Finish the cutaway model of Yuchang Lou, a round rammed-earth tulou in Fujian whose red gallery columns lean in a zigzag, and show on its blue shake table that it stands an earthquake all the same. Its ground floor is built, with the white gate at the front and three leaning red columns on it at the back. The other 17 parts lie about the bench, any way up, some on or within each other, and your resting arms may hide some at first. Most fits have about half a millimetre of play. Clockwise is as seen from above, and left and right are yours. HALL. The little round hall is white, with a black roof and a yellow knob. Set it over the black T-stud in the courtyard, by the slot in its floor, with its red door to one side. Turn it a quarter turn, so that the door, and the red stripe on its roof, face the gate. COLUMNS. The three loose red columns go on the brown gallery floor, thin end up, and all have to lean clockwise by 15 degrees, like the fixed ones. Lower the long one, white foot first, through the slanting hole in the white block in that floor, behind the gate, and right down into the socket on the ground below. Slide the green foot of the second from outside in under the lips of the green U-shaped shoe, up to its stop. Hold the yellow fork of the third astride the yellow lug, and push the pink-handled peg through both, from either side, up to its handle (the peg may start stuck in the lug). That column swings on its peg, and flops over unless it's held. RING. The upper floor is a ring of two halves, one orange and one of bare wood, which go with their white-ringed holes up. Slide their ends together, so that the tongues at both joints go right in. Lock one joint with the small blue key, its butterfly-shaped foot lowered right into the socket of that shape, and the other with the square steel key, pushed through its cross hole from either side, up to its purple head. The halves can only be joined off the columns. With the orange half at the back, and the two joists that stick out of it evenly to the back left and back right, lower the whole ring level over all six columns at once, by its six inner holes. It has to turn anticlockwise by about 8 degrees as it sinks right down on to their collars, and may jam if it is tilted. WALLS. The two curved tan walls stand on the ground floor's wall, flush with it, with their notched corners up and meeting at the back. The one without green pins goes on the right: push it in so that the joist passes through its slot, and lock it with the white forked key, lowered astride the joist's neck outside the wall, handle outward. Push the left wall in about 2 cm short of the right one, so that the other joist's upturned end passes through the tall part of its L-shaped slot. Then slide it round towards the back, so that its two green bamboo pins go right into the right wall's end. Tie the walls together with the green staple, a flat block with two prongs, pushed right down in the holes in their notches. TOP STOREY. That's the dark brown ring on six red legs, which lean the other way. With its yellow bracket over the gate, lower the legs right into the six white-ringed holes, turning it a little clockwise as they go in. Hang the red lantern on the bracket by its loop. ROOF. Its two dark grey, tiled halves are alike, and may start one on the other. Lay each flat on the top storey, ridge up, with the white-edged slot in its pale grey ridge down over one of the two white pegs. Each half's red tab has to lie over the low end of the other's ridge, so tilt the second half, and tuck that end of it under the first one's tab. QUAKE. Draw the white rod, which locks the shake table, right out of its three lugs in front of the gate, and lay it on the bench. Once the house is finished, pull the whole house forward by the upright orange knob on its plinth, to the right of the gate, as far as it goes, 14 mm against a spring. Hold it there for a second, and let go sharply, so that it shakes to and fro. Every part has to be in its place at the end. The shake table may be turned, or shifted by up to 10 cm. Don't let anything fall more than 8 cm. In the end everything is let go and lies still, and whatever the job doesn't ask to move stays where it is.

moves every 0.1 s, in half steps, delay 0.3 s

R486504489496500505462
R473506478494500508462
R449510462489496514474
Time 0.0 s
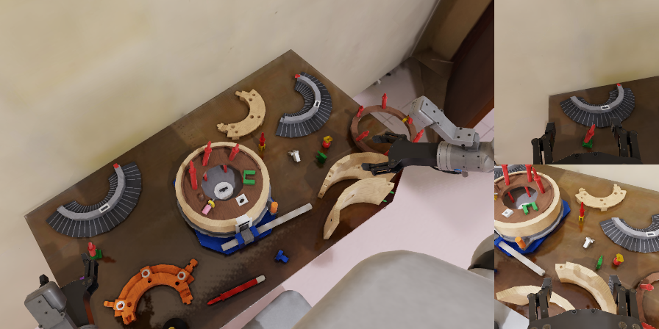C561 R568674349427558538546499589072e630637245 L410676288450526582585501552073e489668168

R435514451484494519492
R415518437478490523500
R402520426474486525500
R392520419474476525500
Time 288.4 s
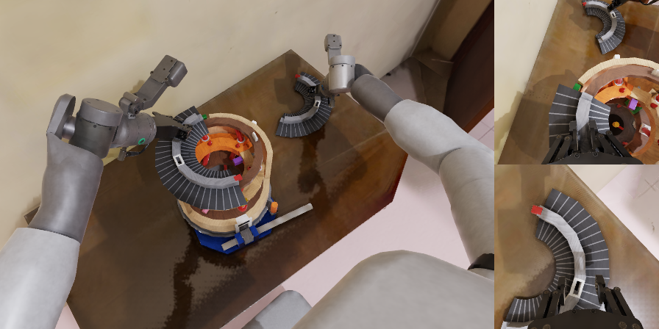C561 R556715425501587550600500498038e593638323 L466663360536575556584500446016e434610244

hold
L499502502503502499490
hold
L498506499
L496508498
L498510499
L500510500
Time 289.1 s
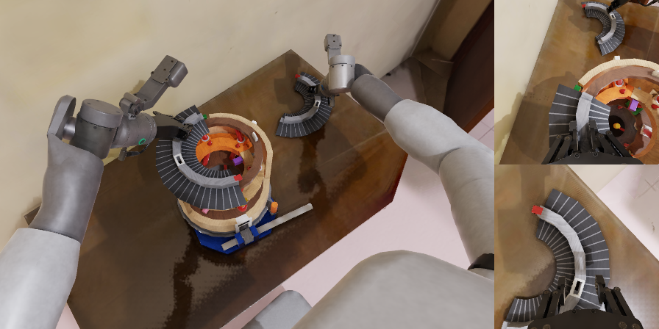C561 R556715425501587550600500498038e593638323 L466663361537574556584500445016e434611244

L500508500
L500512500
L500510500
L500510500
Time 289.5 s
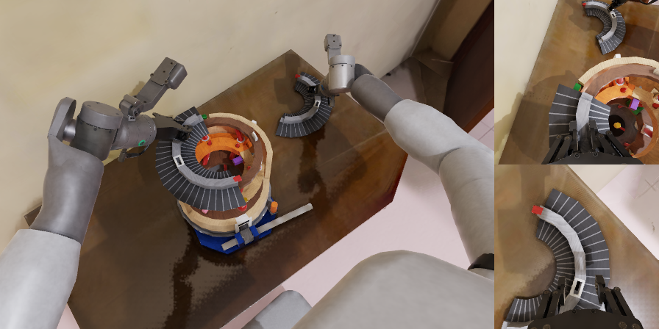C561 R556715425501587550600500498038e593638323 L466664361536574556584500445016e434611244

L502508501
L500508500
L502504501
L502502501
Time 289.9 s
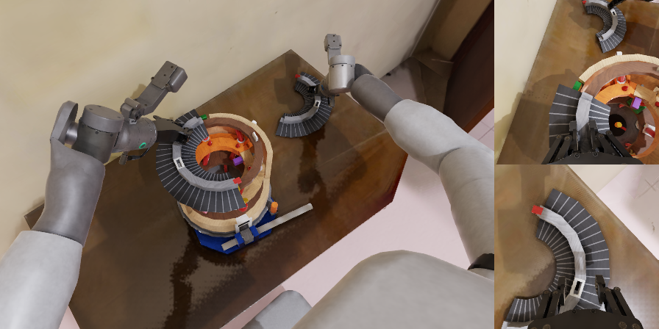C561 R556715425501587550600500498038e593638323 L465666360537574556584500445016e434612244

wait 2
R499512506
R501524512
R501532516
R503534521
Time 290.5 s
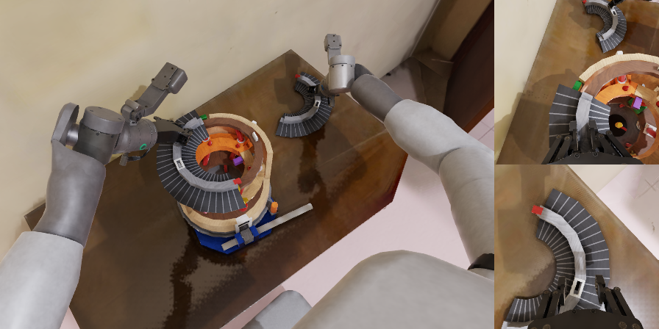C561 R556715425501587550600501498038e592638323 L465667360537574556584500445016e434613244

R502528519
R502518514
R500508509
hold
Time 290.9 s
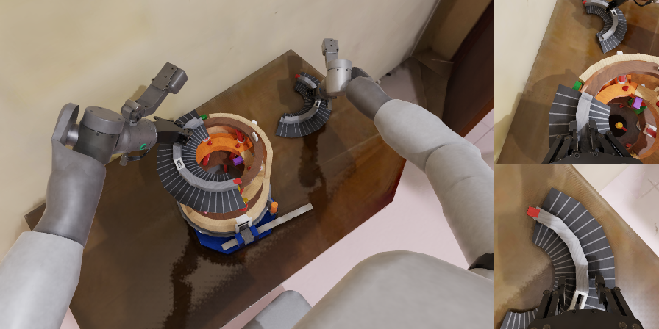C561 R556722428500587550600501498038e586638325 L465667361537574556584500445016e434613244

R502500501503502499469
R500500500503500499469
R498502499500500500480
R501502498500500500492
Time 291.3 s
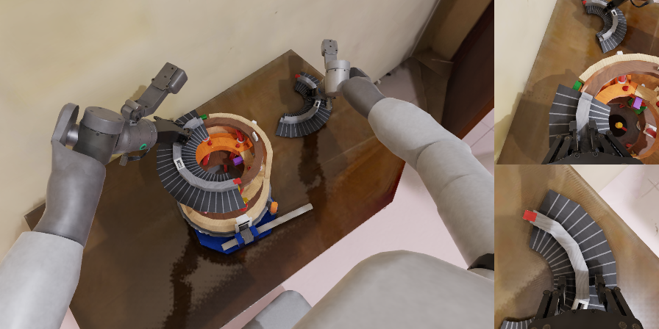C561 R556723429501587550600500498032e582637326 L465667361537574556584500445016e434613244

R501502498500500500492
R501502498500500500492
R503490499
R501478498
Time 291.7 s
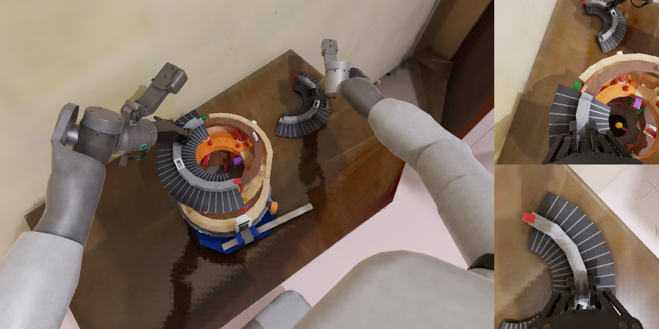C561 R556723430501586550600500498016e583637326 L465667361537574556584500445016e434613244

R501468503
R497462505
R498474504
R498488504
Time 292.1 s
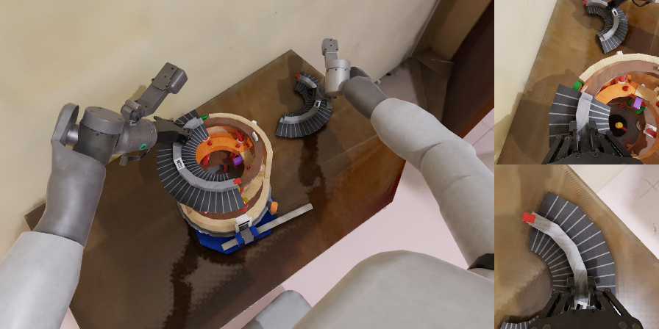C561 R556721429501587550600500497016e584637325 L465667361537574556584500445016e434613244

R499496502
R498496504
R498496504
R501496503
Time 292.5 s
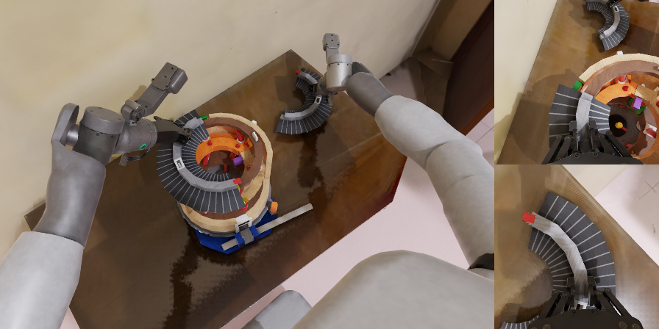C561 R556718429501587550600500498016e587637325 L465667361537574556584500445016e434613244

R499496502
R499496502
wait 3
R500480500 L500500500500502500516
R499460497 L500500500500502500516
R493432492502496501490 L499490502500500500513
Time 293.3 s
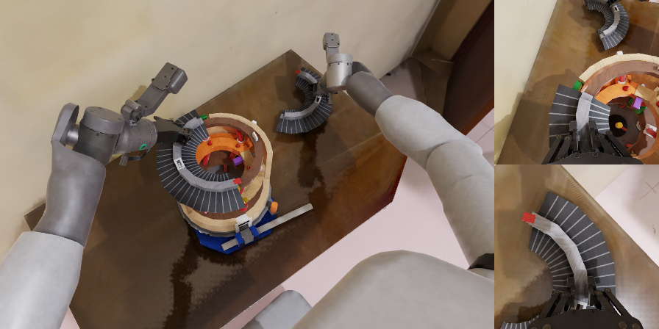C561 R556717429501586550600500498016e587637325 L465667361537574556584500445016e434613244

R486414487503492499490 L496480503
R482398482503490499490 L499458502
R478390476502490501490 L499442502
R475388473504488502490 L495440493505500498540
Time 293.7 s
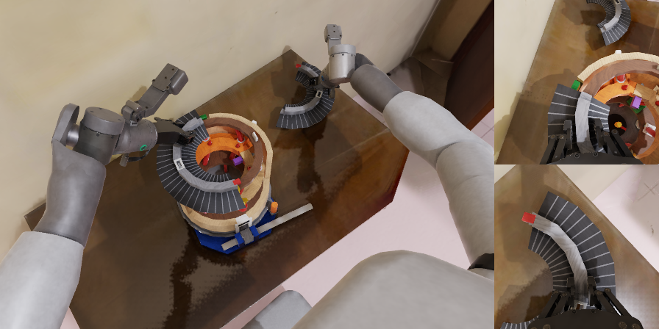C561 R555707428500586550600500499016e592635325 L466667360537574556583500445030e434612244

R474388472504486500490e529488494 L489448481505498498540
R471392468504486500490e525482499 L480468455511496496530
R466392464506486501490 L474480434514496494511
R465396458507482499490 L465508403519494489500
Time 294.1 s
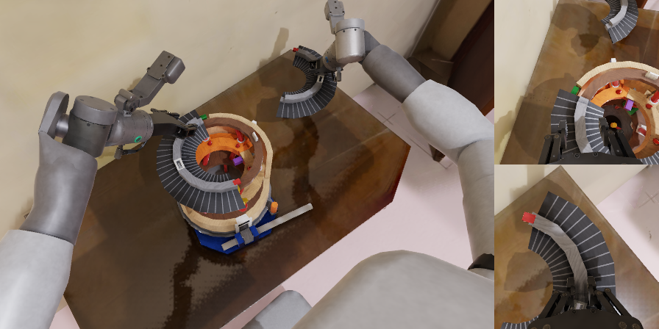C561 R551685422497586551600500506016e600632324 L465658359538573557584500445052e431610241

R458398453506480501490 L464518387526492488500
R451408445506478501490e530448506 L457530368530488483500
R445416438507476499490e530444506 L455532363536488480500e491560293
R442432427508474497490 L454536360536486480500e512536299
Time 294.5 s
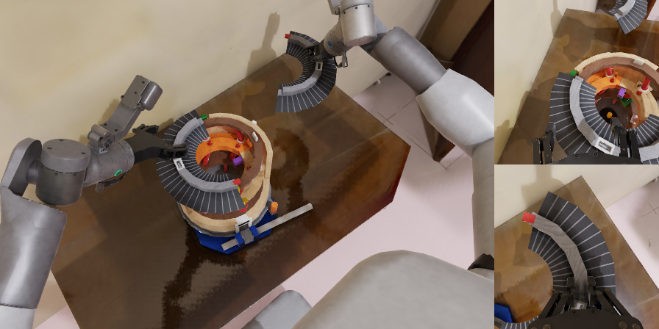C561 R544665414491585552599500517016e605627324 L459656344538564567586502449072e421616221

R433446423509472500490 L457540364532486480500
R428466414508470502490 L461536379523490484500
R427478412508468502490e513474500 L464534391519492489500
R426492409507466499490e510476503 L472524411515494492500
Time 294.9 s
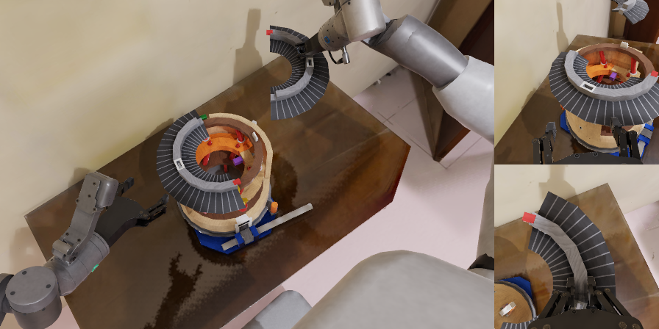C561 R532650400481583553594499534016e610619324 L450660318538537584591503458072e419625184

R430494411508468497490 L477528422510494494500
R430500415506470501490 L482518445507496495500
R433504419506470501490 L487516458504498495500
R447520435504476500490e493494505 L491506478
